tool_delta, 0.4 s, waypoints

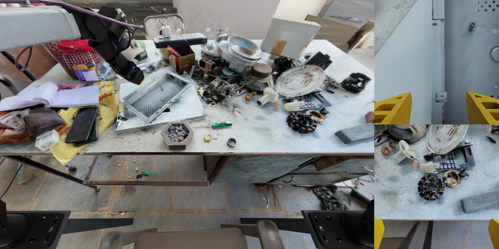R 475 129 257, -1 86 51, 100 0 1, 93. L -212 340 471, 23 92 32, 79 1 -61, 47. Camera 440, 0 82 58, 100 0 0

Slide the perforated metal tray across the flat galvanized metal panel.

R500500500 L495500516497500501501
